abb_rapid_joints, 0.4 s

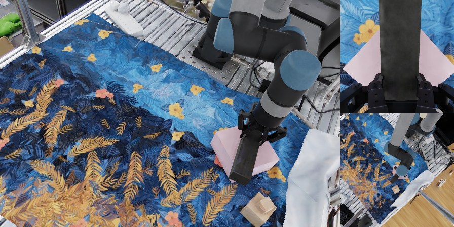R joints -160 -83 125 -132 -90 -168, 372 274 115, 0 0 -100, -13 99 0, 37. Camera 913 215 776, -57 -22 -79, -51 85 13
MoveAbsJ [-160.4,-83.0,125.3,-132.2,-90.1,-168.2], vmax, fine, tool0;
g_MoveTo 37.1;

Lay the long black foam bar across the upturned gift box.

MoveAbsJ [-160.4,-82.1,125.8,-133.7,-90.1,-167.9], vmax, fine, tool0;
g_MoveTo 7.8;
